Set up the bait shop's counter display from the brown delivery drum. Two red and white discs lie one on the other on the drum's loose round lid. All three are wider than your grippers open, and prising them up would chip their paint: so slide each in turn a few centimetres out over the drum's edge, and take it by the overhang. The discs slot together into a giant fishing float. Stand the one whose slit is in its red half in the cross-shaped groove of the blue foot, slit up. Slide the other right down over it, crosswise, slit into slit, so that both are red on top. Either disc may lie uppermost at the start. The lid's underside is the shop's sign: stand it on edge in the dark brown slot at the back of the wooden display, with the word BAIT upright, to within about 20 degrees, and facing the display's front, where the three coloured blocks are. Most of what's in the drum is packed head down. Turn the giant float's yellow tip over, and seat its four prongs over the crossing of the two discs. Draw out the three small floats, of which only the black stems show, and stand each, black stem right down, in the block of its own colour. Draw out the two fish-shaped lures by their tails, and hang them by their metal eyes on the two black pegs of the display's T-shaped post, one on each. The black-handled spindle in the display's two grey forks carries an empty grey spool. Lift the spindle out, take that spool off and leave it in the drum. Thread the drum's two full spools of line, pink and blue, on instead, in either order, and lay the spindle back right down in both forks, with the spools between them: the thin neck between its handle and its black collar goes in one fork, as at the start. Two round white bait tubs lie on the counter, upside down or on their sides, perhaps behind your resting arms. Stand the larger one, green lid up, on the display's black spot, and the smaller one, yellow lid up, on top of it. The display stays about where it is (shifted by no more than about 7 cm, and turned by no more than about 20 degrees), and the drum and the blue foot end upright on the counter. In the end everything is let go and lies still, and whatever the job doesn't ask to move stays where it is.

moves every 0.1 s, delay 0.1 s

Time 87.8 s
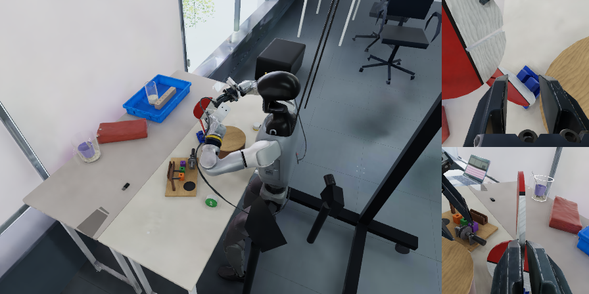C545 R491693518413517454453495588005e572669526 L493697498496554584576557467025e490681413

R485490512489503497496
R490493510494503499496
R494496508498503501496
R496499507500503502496
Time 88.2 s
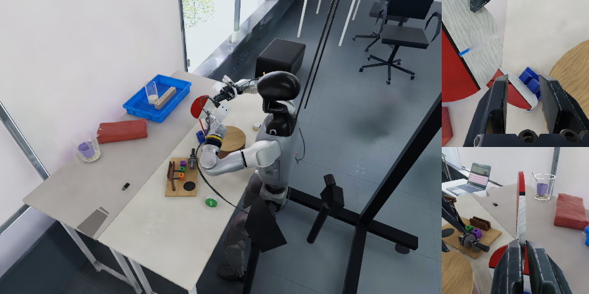C545 R489693519414516452452506588005e569672527 L493697498496554584575557467025e490681413

R496501507501503502496
R497503507501503501496
R498502507502504500496
R498502508502504500496
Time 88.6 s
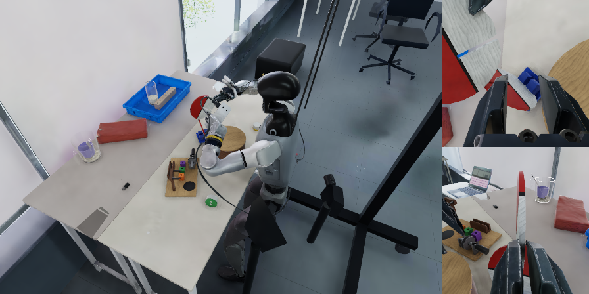C545 R488693519414513452452506587005e569673527 L493697498496554584575557467025e490682413

R498501507502504499496
R498501507501504499496
R498501508501504499496
R498500508501504499496
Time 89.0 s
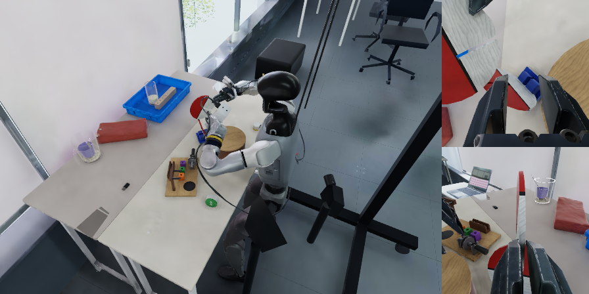C545 R488693519413513452452505588005e569673527 L493698498496554584575557467025e490682413

R498501508501504499496
R498501508501504499496
R498500507501504499496
R498501507501504499496
R498501507501504499496
R498500508501503499496
R497500507501503499496
R497500507501503499496
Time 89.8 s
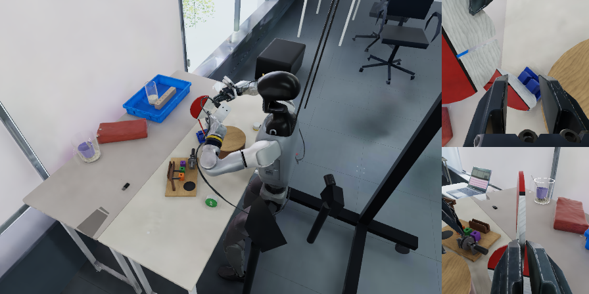C545 R488693519413513452452505588005e569673527 L493698498496554584575557467025e490682413

R497500507501504499496
R498500507502504499496
R498500507502504499496
R498500507502504499496
R498500507501503499496
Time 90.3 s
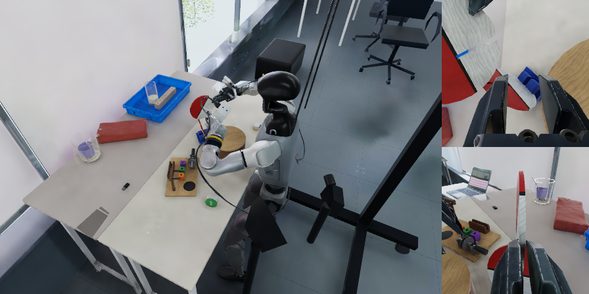C545 R488693519413513452452505588005e569673527 L493698498496554584575557467025e490682413

R498500507501503499496
R500499508501503499496
R502498509501504499496
R503496510501504499496
